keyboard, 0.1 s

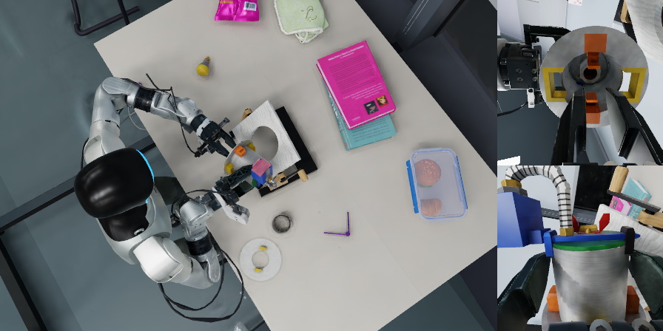R 12 1015 224, 84 -1 55, 10 98 -14, 71. L -38 1030 285, 74 -9 -67, 68 15 72, 18. Camera 1229, 0 97 24, 100 0 0

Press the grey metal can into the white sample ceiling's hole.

R> x13 L> d4 r1 s3
